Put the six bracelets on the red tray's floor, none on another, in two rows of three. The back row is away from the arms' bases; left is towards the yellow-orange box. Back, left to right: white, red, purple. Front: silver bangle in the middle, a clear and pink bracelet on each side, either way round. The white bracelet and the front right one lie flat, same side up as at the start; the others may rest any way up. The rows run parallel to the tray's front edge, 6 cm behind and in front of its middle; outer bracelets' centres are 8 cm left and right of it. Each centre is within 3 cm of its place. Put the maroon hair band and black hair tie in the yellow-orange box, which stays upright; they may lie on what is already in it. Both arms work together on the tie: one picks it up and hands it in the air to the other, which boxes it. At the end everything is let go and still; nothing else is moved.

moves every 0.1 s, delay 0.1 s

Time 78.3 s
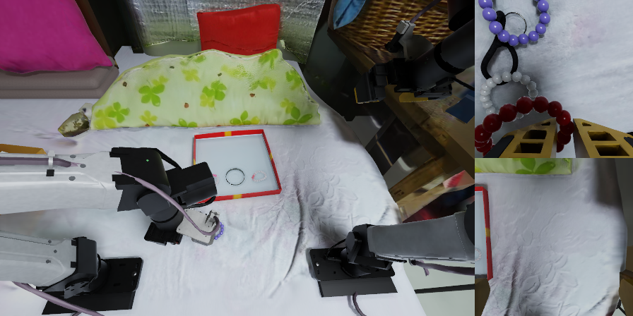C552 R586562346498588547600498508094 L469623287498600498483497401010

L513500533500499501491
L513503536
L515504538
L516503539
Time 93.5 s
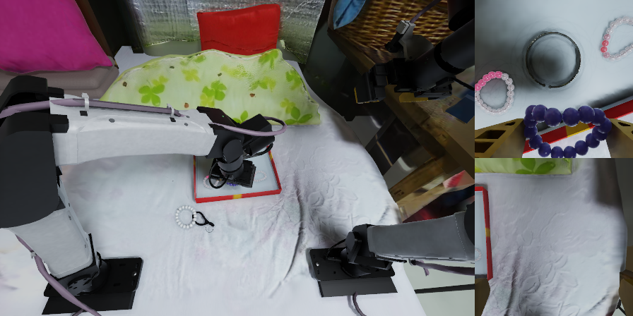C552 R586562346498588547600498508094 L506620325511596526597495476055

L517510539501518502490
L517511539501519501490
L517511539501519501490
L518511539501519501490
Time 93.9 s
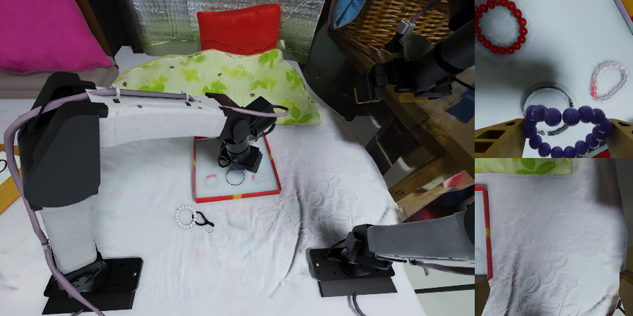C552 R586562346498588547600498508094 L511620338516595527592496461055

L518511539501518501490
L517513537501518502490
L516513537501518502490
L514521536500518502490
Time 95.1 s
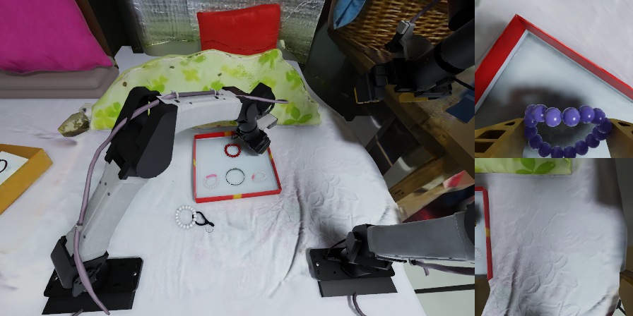C552 R586562346498588547600498508094 L522631366527592527569501428055

L495523495496502502514
L502507499499502499511
L502505499499502499509
L501504499
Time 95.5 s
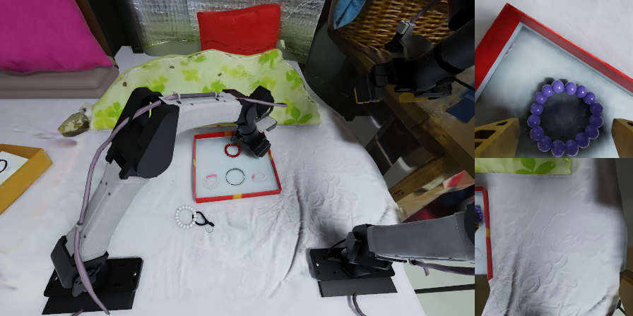C552 R586562346498588547600498508094 L522633366527593526568501427065

L501496499
L501488499
L502474500
L504463502
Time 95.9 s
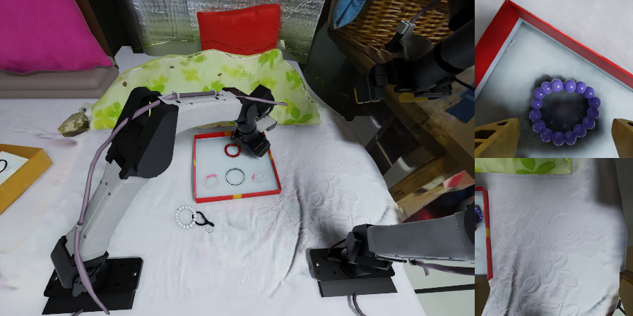C552 R586562346498588547600498508094 L521631365526594524568501427065

L505470503501501497500
L505482504501501497500
L502494501
L502498500
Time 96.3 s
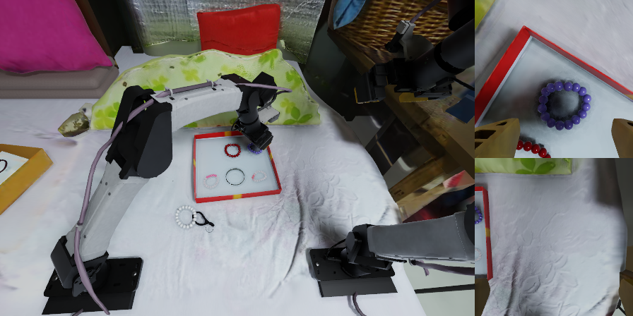C552 R586562346498588547600498508094 L522623366526593525568501427065

hold
hold
hold
hold
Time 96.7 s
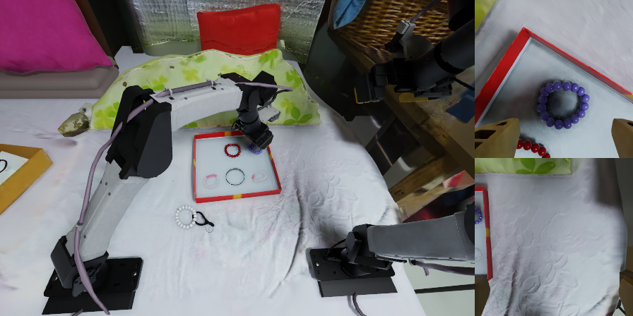C552 R586562346498588547600498508094 L522622366527593525568500426065

hold
L499502501
L499502501
L499502501
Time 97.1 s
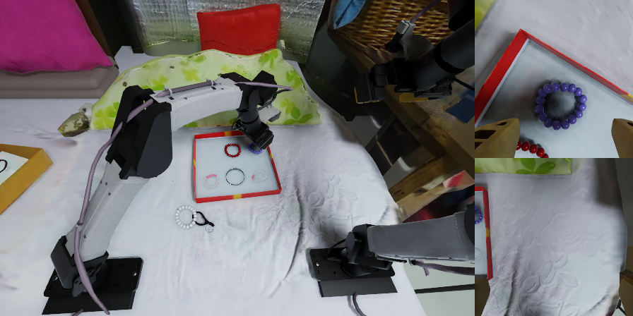C552 R586562346498588547600498508094 L523622365528593524567499426065

L492503492499503501500
L485503482499506503500
L476504469498510505494
L474499464498512506494
L475495462499514505494
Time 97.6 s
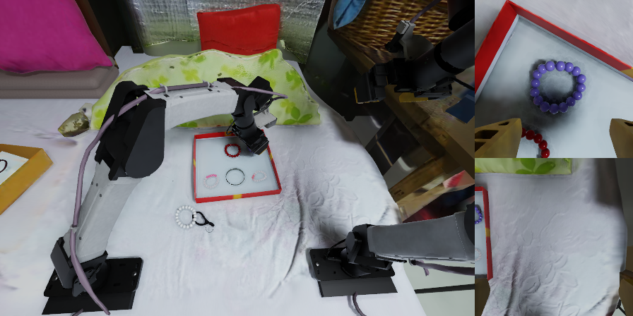C552 R586562346498588547600498508094 L518625360526594521563500422061

L475496462499515505500
L475500460498515506495
L476502459498515506500
L476502459498515506494
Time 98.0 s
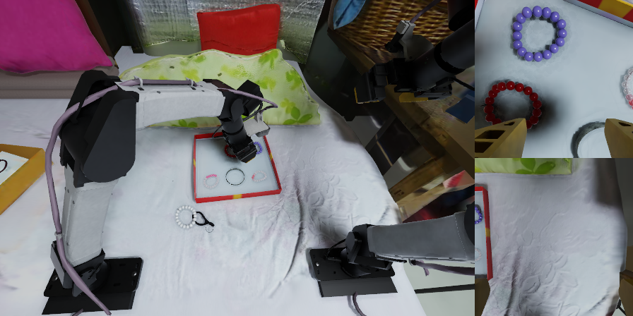C552 R586562346498588547600498508094 L509623350523596516552501415055

L475502458498516506500
L476502457499516506495
L477503455498517506500
L478504455498517506495
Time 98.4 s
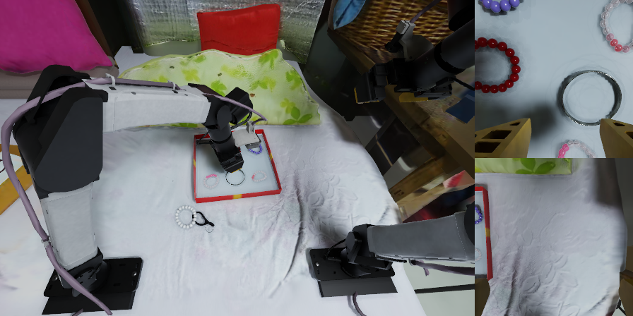C552 R586562346498588547600498508094 L500623340519597511540502408048

L477504456498516506500
L475505455497516507495
L474505454497516507500
L473507454497516508495
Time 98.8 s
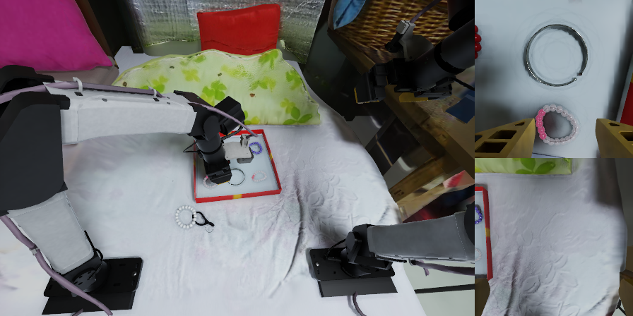C552 R586562346498588547600498508094 L493623329516598507526503404042

L472507454497516508500
L472507455497516508495
L471507456498516508500
L470508457498516508495
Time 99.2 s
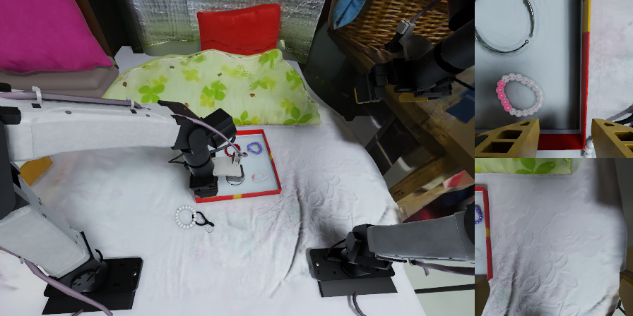C552 R586562346498588547600498508094 L485623317512599502512501401036

L469508457498516509500
L470508460498514509494
L473508465498513508500
L476508470499511507500
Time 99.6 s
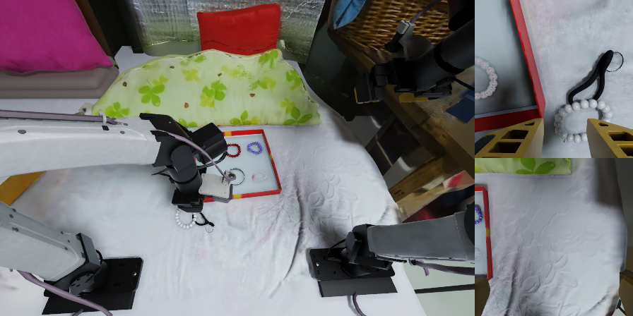C552 R586562346498588547600498508094 L478623306507600499497499400029

L481509478499508506500
L482509480499507506500
L482509481499506507500
L482508480499506506500
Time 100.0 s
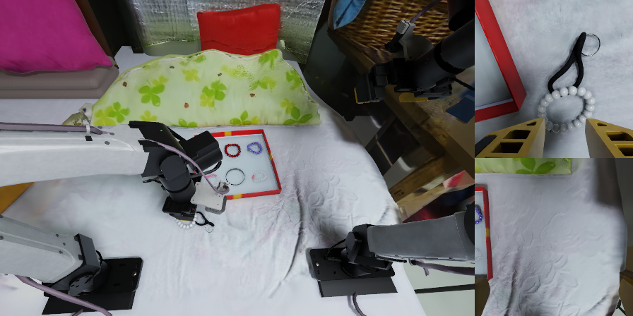C552 R586562346498588547600498508094 L475623301504600499490499401028

L484508482499505506500
L484508483498505506500
L484508484498505506500
L484508483499505506500
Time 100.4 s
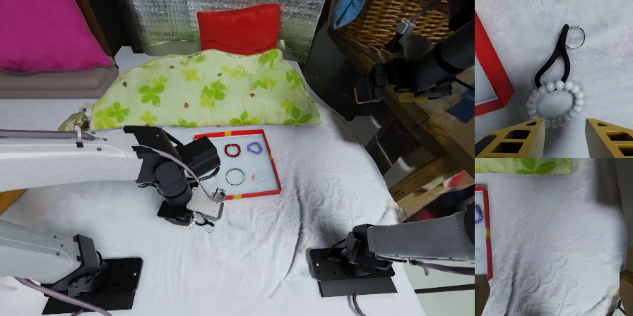C552 R586562346498588547600498508094 L473623298503600498486498401028

L485508484499505505500
L486508486499503505500
L487508489499502505500
L488508490499502505500
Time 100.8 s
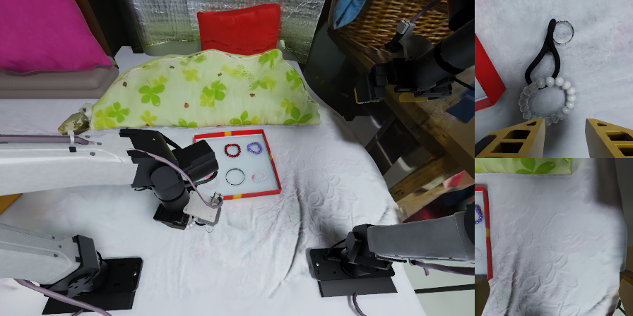C552 R586562346498588547600498508094 L472623296502600498483498401028

L488508491499502505500
L488508491499502505500
L488508490499502505500
L491506493499501503500
L495503497
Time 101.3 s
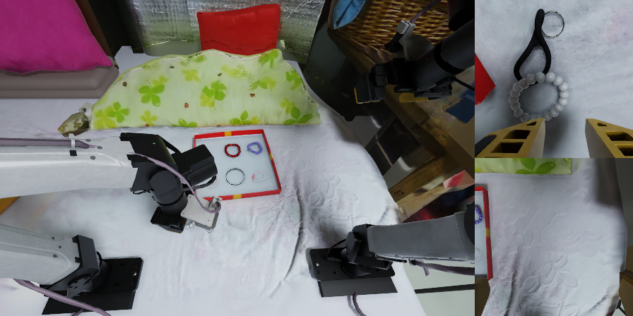C552 R586562346498588547600498508094 L469624294499600497482497402028

L498501499
hold
hold
L498513501
L497524504
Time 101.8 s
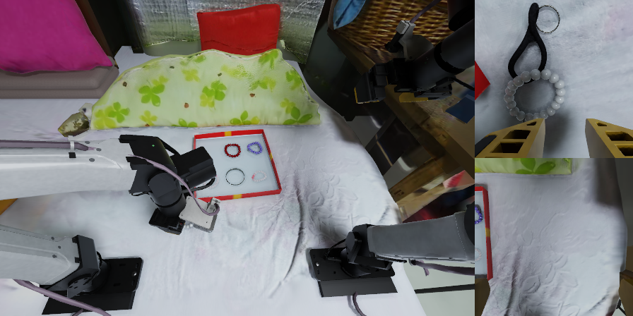C552 R586562346498588547600498508094 L468625294498600497482497402028

L497530504
L497530502
L496526500498500503500
L496522499497500504500
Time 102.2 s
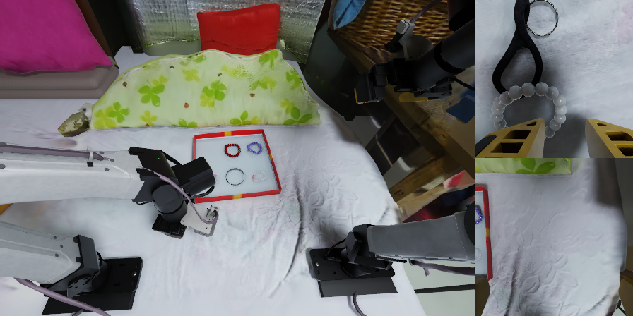C552 R586562346498588547600498508094 L468633294499600497480497402028

L497516500498500503500
L497512500498500503500
L498507501
L500506501
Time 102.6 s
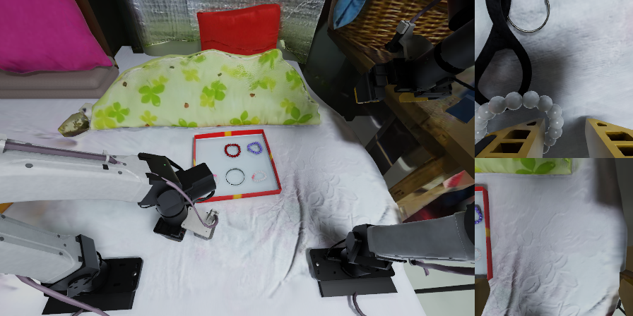C552 R586562346498588547600498508094 L467637293496600496480495402028

L500505501499499501472
L500506502499499501472
L500505502499499501491
L500505502499499501492
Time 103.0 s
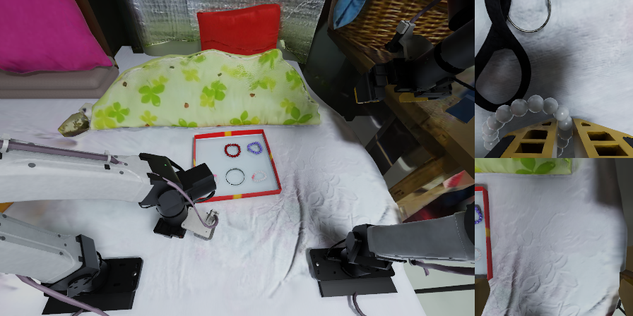C552 R586562346498588547600498508094 L467637293496600496480495402009

L500505501499499501492
L500505501
L505495505501499498492
L510486508503499496492
L509475508502499496492
L509464507502499496492
L509457508503499495492
L509455508504499495492
